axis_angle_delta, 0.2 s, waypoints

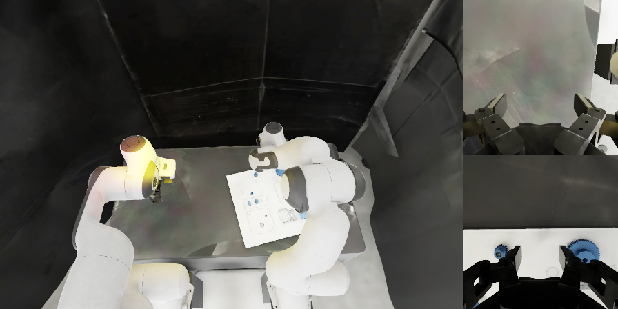R 546 -224 69, 3 -3 -100, 19 -98 3, 49. L 331 248 311, 1 2 -100, -100 3 -1, 85. Camera -85 -27 1222, 52 -1 -85, -5 -100 -2

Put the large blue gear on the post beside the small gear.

right position: -1.4 -6.6 0.1; rotation: 0.58 0.79 0.20 2.6; gripper: 4.9
